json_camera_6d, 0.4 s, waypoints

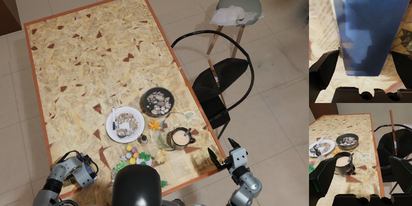R 240 155 885, -41 -67 62, 91 -35 23, 82. L -316 283 1046, -9 33 94, -80 54 -27, 82. Camera 1080, 0 -44 -90
{"right": {"position": [0.240, 0.155, 0.885], "rotation": [-0.057, -0.658, -0.751, 0.909, -0.345, 0.234], "gripper": 0.082}, "left": {"position": [-0.316, 0.283, 1.046], "rotation": [0.599, 0.771, -0.217, -0.796, 0.542, -0.270], "gripper": 0.082}}

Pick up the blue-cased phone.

{"right": {"position": [0.239, 0.155, 0.885], "rotation": [-0.054, -0.655, -0.754, 0.909, -0.345, 0.235], "gripper": 0.082}, "left": {"position": [-0.315, 0.284, 1.047], "rotation": [0.600, 0.767, -0.227, -0.796, 0.544, -0.266], "gripper": 0.056}}
